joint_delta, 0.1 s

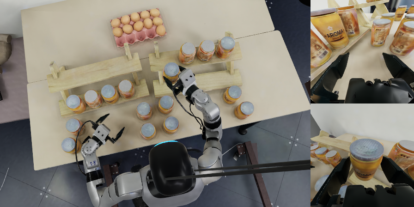R joints -52 -25 -13 -27 40 81 4, 381 -82 207, 82 50 -26, 52 -86 -3, 64. L joints 1 39 12 -8 -22 3 -53, 257 176 57, 63 -72 -30, -77 -63 -10, 82. Camera 12 48 1270, 24 -4 -97, -17 -99 0

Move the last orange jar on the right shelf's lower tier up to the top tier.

R467606504475443561348458
